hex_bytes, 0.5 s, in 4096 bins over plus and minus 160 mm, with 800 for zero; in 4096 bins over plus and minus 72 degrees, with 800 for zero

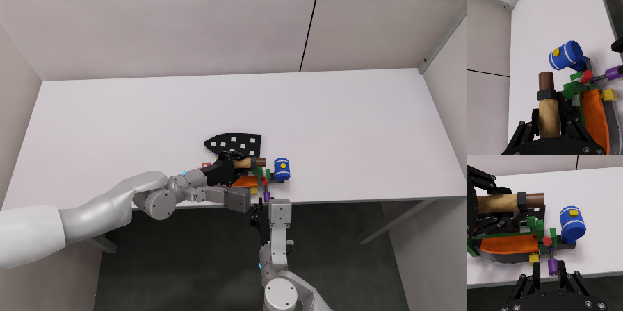R 74 768 272, -1 39 92, 100 1 1, 23. L 13 725 363, 70 46 55, 1 76 -65, 25. Camera 867, -1 88 47, 100 1 0

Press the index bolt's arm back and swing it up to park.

7FA7EF7F4800800800B3396358068C8018027FEFFF
